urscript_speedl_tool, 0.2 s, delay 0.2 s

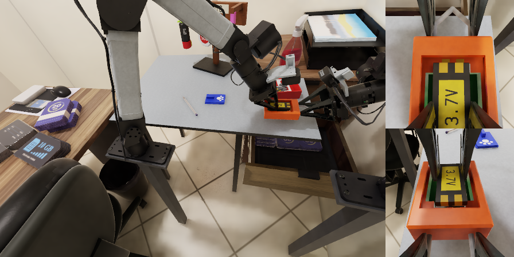R 285 385 398, -88 43 23, 26 1 97, 40. L 203 375 422, 59 79 -16, -25 0 -97, 29. Camera 438, -10 73 68, 99 14 0

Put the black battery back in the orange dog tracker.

speedl(in_tool([0.000, 0.000, 0.000, 0.00, 0.00, 0.00]), a=5) # right
rq_move(255) # right
speedl(in_tool([-0.002, 0.000, -0.001, 0.00, 0.00, 0.00]), a=5) # left
rq_move(194) # left
